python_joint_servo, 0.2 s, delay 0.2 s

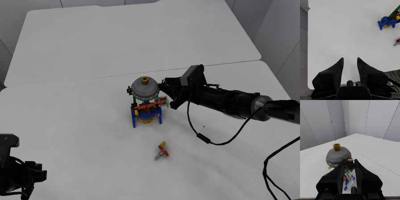R joints 16 110 -59 -51 -41 34, 446 -51 188, 63 74 -25, 76 -65 -3, 23. L joints 11 52 -33 -13 46 25, 220 319 176, 50 -5 -87, -11 -99 0, 36. Camera 14 44 688, 60 -6 -80, -10 -99 0
right.servo_j([0.284, 1.924, -1.025, -0.883, -0.722, 0.590])
right.gripper.move(0.023)
left.servo_j([0.187, 0.909, -0.580, -0.225, 0.796, 0.441])
left.gripper.move(0.036)

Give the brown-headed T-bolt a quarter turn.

right.servo_j([0.507, 1.853, -0.937, 0.009, -0.557, -0.003])
right.gripper.move(0.025)
